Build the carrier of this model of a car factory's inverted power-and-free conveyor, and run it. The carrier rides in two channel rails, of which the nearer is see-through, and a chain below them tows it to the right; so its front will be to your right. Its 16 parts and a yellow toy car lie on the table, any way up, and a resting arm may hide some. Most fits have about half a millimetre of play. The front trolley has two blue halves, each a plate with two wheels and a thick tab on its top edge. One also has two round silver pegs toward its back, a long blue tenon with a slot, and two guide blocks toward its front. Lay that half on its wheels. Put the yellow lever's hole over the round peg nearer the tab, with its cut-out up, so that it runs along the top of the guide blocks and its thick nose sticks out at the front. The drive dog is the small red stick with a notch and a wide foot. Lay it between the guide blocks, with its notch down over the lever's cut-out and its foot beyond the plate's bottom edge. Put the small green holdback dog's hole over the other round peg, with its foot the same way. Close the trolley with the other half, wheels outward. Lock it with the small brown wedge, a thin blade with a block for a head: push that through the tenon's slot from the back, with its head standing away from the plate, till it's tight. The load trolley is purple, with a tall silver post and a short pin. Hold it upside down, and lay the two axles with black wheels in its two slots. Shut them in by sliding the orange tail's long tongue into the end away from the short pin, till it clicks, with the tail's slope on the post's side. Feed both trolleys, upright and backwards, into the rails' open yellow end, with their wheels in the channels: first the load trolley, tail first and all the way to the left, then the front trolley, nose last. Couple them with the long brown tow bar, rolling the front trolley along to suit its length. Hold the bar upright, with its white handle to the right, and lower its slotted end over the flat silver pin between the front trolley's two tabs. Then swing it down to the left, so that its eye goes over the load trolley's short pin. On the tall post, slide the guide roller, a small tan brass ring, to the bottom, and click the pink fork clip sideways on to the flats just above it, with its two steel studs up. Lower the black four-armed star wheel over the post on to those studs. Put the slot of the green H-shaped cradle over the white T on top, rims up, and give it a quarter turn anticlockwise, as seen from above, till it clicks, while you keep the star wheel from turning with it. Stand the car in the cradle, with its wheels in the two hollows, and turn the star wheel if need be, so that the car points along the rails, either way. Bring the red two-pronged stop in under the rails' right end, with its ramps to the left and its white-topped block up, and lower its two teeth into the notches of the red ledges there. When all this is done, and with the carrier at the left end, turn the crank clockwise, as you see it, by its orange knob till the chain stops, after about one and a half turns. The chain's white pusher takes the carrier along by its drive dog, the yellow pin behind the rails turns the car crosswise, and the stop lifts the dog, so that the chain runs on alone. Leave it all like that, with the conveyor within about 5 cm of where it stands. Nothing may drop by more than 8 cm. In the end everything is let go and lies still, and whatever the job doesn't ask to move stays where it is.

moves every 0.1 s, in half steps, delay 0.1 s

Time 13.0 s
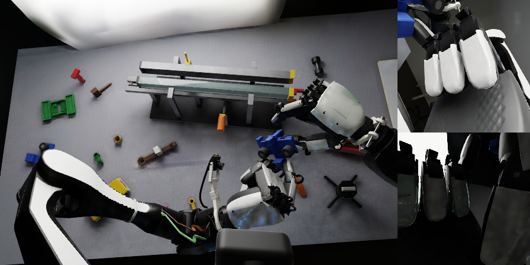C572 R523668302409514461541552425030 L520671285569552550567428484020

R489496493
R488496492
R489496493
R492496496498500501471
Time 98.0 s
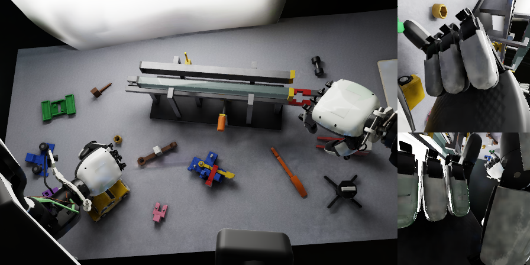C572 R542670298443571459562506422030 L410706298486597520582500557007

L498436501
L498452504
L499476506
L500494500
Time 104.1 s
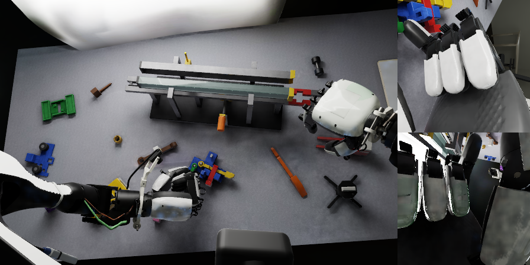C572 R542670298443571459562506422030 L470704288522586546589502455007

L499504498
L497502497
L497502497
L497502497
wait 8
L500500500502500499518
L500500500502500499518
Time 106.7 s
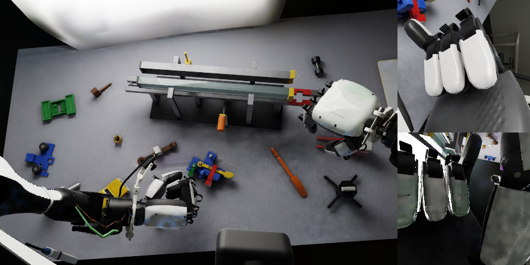C572 R542670298443571459562506422030 L468694282522586547589501455017

L496498501
hold
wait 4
L481502502491490505500
L463502505484480508500
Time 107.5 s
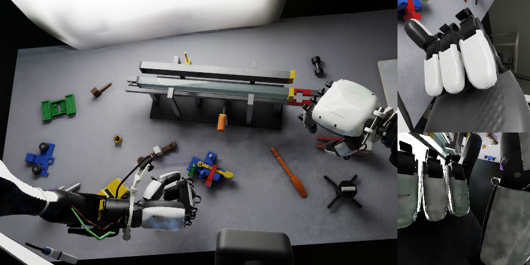C572 R542670298443571459562506422030 L465695282518588544591502459017

L448500509480472511500
L442500511480470511500
L440498512480468511500
L440498512482468510500
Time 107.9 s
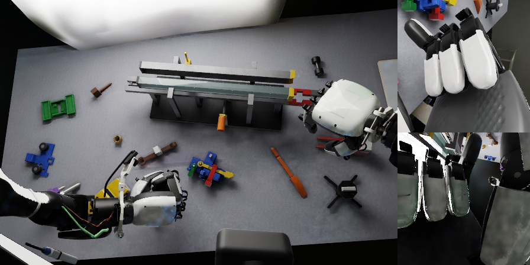C572 R542670298443571459562506422030 L455696284504594534597504477017

L440498512484468508500
L438500512484466508500
L436500513484466508512
L436498516486466509512
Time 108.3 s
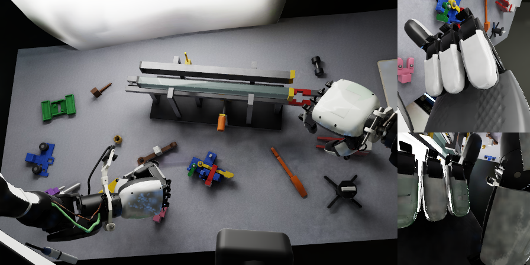C572 R542670298443571459562506422030 L443696286492597521600509500018

L434498517488466507510
L433498516488464507507
L433500516489464506505
L431500517492464506505
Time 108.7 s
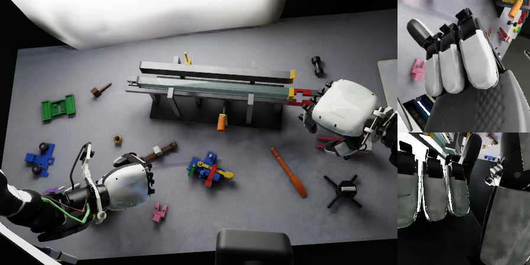C572 R542670298443571459562506422030 L430697288484598508596514524024

L429500517494464505500
L429500517493462504500
L429502517494462502500
L429504517497462503500
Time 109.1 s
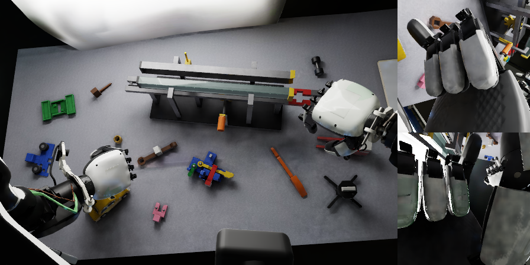C572 R542670298443571459562506422030 L416697291481598497586518548024

L427504515498462501500
L427506515498462501500
L456504510500478500500
L455504508502478499500
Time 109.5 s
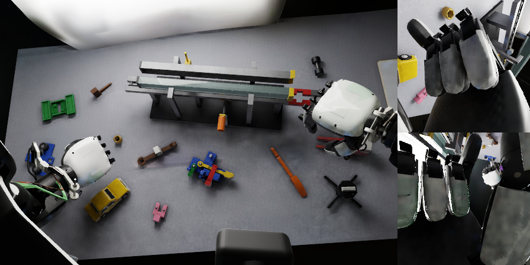C572 R542670298443571459562506422030 L403697294480598492572520566024

L442506508500470497500
L452506508500478500500
L450504512504478502500
L440506512506470498500
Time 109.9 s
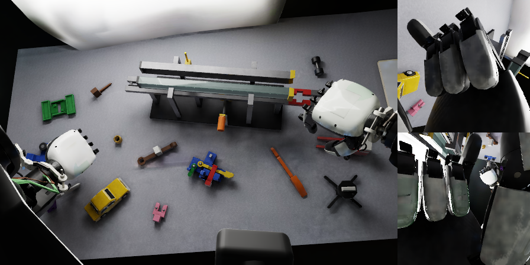C572 R542670298443571459562506422030 L394697296484598490560518578024

L451508506503476497500
L449506508506478498500
L439506511509472495500
L448506506506478498500
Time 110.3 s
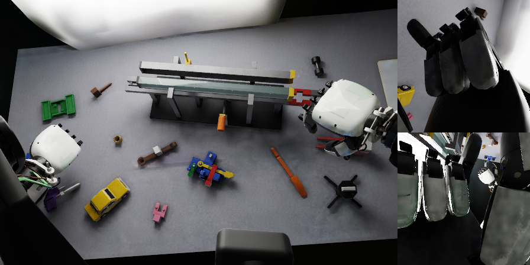C572 R542670298443571459562506422030 L381698298488599491542513590024

L451506509507480499500
L452506511510478497500
L447506507510478497500
L468506502506488498500
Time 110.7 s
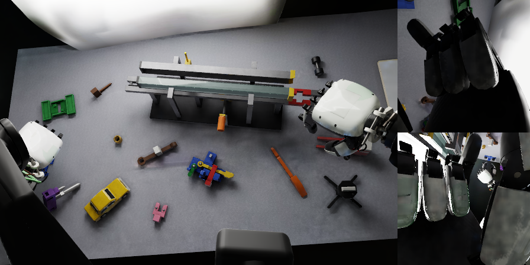C572 R542670298443571459562506422030 L372699300491599495529507595024

L476506502504492499500
L477506503505490496500
L474504503506490498500
L478504502504492499500
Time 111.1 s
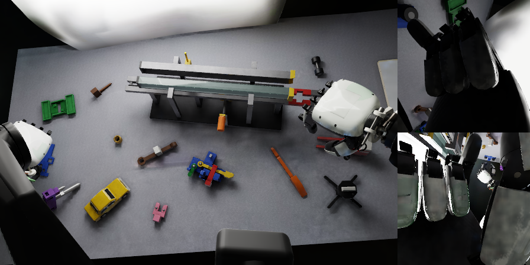C572 R542670298443571459562506422030 L368699301492600498524504597024

L483506501503494497500
L484504500503494497500
L484504500504494499500
L484504500504494499500
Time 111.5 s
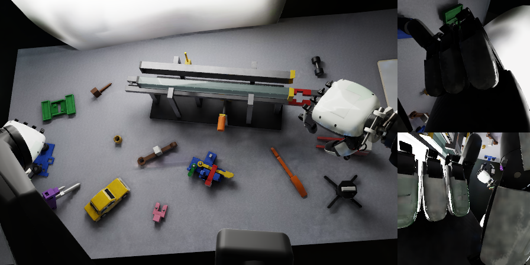C572 R542670298443571459562506422030 L365699301493600500520501598024

L487506500503494497500
L493504498
L499504498
L500504497
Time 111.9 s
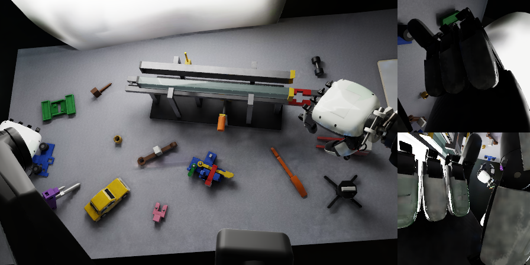C572 R542670298443571459562506422030 L363699302493600502518500598024

L500504497
hold
hold
hold
hold
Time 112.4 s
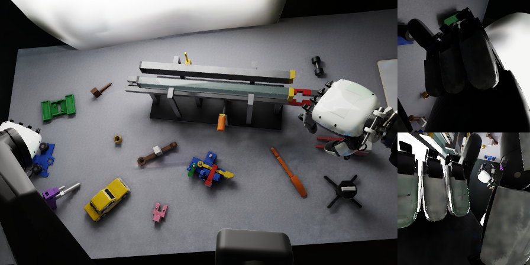C572 R542670298443571459562506422030 L363700301494600501517500598024

hold
L493522504
L485544504500504500500
L486548501
L487540497
L490524500
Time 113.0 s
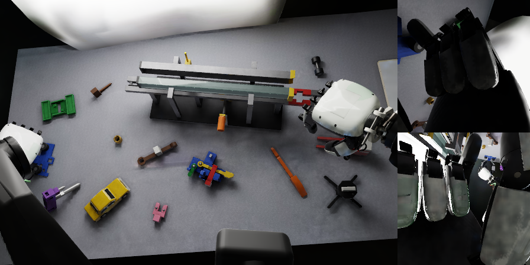C572 R542670298443571459562506422030 L360707302494600502519500598025

L493516504
L497510503500500500474
L500506500500500500474
L503502500500500500483
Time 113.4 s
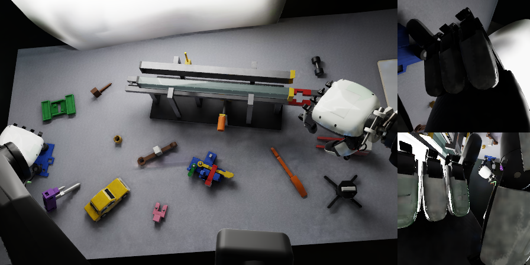C572 R542670298443571459562506422030 L359708302494600502519499598020

L502502499500500500483
L502502499500500500483
L507488502
L512476506
L521452514
L527432524
